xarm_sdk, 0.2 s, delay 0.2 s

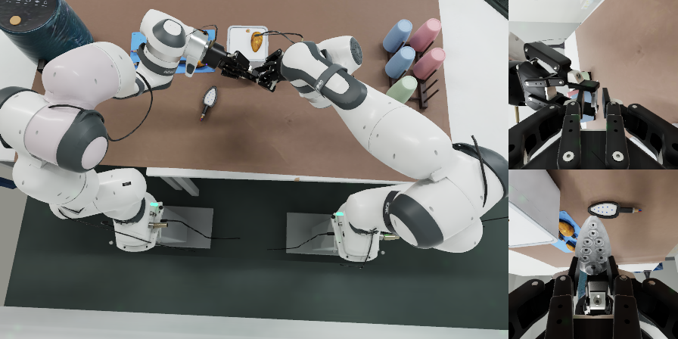R 403 -18 211, 18 70 -69, -97 25 -1, 32. L 402 -4 211, -21 -89 -41, 10 39 -91, 26. Camera -142 -28 1145, 24 1 -97, 4 -100 0
right.set_servo_cartesian([403.2, -17.6, 211.3, -179.2, 46.1, -103.7])
right.set_gripper_position(309)
left.set_servo_cartesian([401.8, -3.6, 210.8, -114.0, 0.3, 166.3])
left.set_gripper_position(255)

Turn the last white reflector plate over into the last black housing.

right.set_servo_cartesian([401.2, -17.6, 210.8, -179.4, 46.2, -103.5])
right.set_gripper_position(0)
left.set_servo_cartesian([410.4, 32.8, 221.1, -115.8, 4.2, 164.9])
left.set_gripper_position(332)
